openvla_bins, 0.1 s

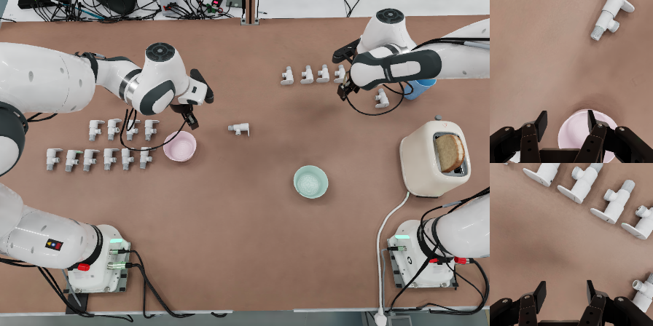R 389 -256 1086, 4 36 93, 85 -50 16, 58. L -196 -150 1037, 3 34 94, 52 79 -31, 58. Camera 1025, -1 -35 -94

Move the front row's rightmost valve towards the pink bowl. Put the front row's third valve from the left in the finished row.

139 125 129 129 130 135 167 138 128 128 129 130 136 167
